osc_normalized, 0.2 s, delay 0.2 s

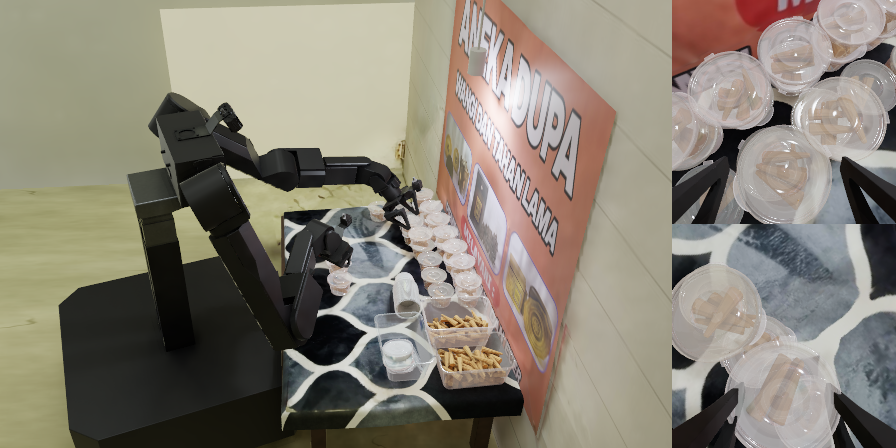R 374 -17 86, 43 27 -86, 51 -86 -2, 62. L 659 77 99, 47 -47 -75, -70 -71 0, 87. Camera -199 -1445 1264, 30 77 -56, 93 -37 0

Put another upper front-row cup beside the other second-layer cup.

[-0.001, 0.004, -0.003, 0.000, 0.000, 0.000, -0.19, 0.000, -0.003, -0.027, -0.003, 0.010, -0.001, -0.54]
